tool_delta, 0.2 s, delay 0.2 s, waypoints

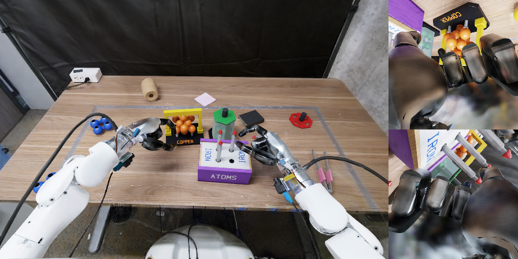R 137 480 407, -91 18 38, -39 -4 -92, 24, tips -21 -143 240, -20 -178 240, -3 -138 146, 20 -138 142, 36 -148 131. L -74 516 438, 64 75 16, -8 -14 99, 38, tips -32 143 230, -32 190 231, -6 148 137, 11 154 131, 27 162 117. Camera 631, -1 73 68, 100 1 0

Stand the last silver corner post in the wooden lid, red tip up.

R516468466493542486503t500499500i500501500m500500500 L500500500500500500502t500501500i500500500m500500500r500500500
